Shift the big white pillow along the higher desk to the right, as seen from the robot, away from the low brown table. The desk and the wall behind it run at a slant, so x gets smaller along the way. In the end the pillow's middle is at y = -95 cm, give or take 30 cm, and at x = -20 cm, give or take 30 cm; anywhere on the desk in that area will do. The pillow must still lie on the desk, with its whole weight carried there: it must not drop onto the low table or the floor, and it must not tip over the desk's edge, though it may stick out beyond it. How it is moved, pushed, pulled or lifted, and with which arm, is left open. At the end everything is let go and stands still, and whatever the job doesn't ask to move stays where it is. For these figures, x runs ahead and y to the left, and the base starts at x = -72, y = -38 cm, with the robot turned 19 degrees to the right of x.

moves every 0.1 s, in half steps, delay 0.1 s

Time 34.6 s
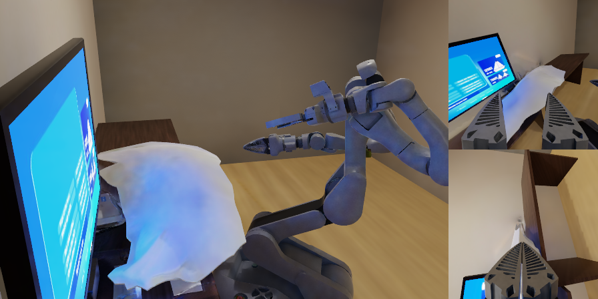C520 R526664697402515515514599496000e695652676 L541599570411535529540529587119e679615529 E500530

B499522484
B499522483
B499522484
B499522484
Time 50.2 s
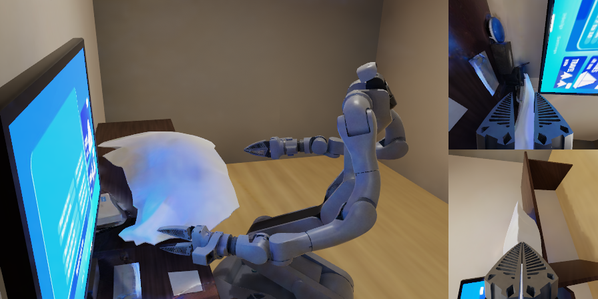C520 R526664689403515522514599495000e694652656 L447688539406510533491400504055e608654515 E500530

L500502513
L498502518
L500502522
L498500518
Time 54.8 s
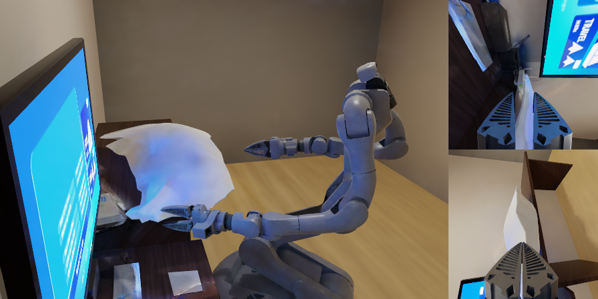C520 R526664689403515522514599495000e694652656 L445688577406510533491400504050e608663533 E500530

L496498529
L496498529
L495498527
L497500525
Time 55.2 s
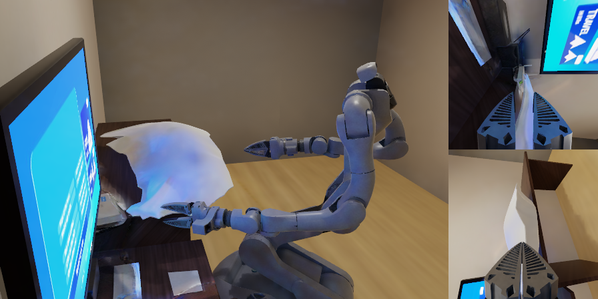C520 R526664689403515522514599495000e694652656 L444688583406510533491400504050e607664536 E500530

L498500522
L497500520500500500507
L496500518
L498500518
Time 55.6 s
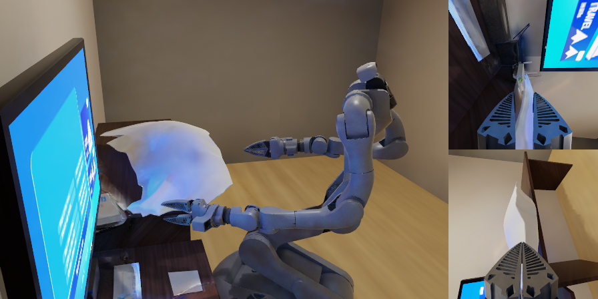C520 R526664689403515522514599495000e694652656 L443688586406510533491400504049e606664538 E500530

L500502517
L499502515
L499500513
L498500511
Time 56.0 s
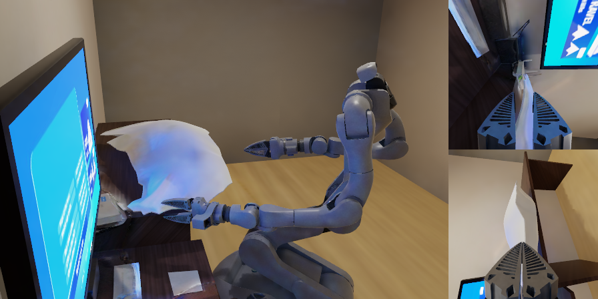C520 R526664689403515522514599495000e694652656 L443688590406510533491400504049e606665540 E500530

L498502511
L498502511
L499502509
L499504509
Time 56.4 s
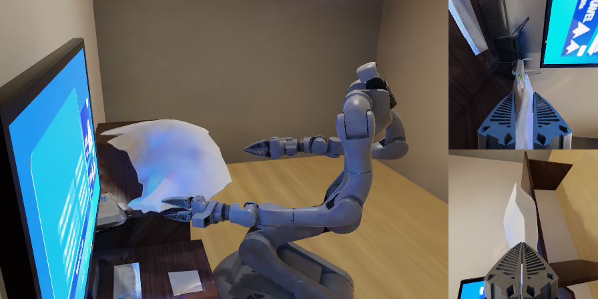C520 R526664689403515522514599495000e694652656 L443688592406509533491400504049e605665541 E500530

L499504509
L499502509
L499502509
L499504509
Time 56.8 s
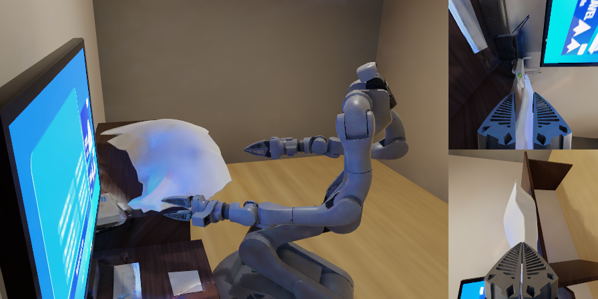C520 R526664689403515522514599495000e694652656 L443688594406509533491400504049e605665542 E500530

L499504509
L499502509
L499502509
L499504509500500500507
